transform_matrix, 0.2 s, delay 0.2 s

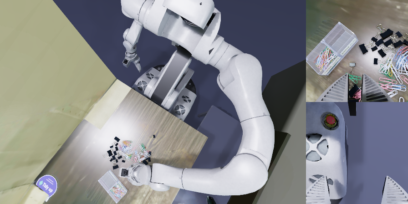R -17 -331 -233, 9 0 -100, 1 -100 0, 119. L 604 118 91, 37 -23 -90, -85 -47 -24, 28. Base. Camera 343 104 1047, -15 -10 -98, -55 83 0
right matrix: 0.995 0.005 0.095 -0.017 0.005 -1.000 0.001 -0.331 0.095 0.000 -0.996 -0.233; gripper: 0.119
left matrix: 0.369 -0.851 0.374 0.604 -0.853 -0.469 -0.227 0.118 0.368 -0.235 -0.899 0.091; gripper: 0.028
base: 0.000 0.000 0.000

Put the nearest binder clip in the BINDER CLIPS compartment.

right matrix: 0.996 0.005 0.094 -0.017 0.005 -1.000 0.001 -0.331 0.094 0.000 -0.996 -0.233
left matrix: 0.524 -0.794 0.309 0.493 -0.774 -0.595 -0.216 0.121 0.355 -0.126 -0.926 0.085; gripper: 0.029
